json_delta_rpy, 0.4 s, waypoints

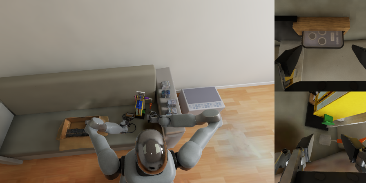R 483 -89 219, 57 32 -76, 81 -12 57, 53. L 582 118 59, 77 -22 -61, 26 97 -1, 93. Camera -102 50 1534, 56 -3 -83, -9 -100 -3

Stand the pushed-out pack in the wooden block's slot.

{"right": {"position": {"x": -4.0, "y": -2.7, "z": 2.5}, "rotation": {"roll": 0.2, "pitch": 0.2, "yaw": 0.1}, "grip": 0.99}, "left": {"position": {"x": -40.6, "y": 32.5, "z": 51.1}, "rotation": {"roll": -0.2, "pitch": 0.6, "yaw": -0.6}, "grip": 0.99}}
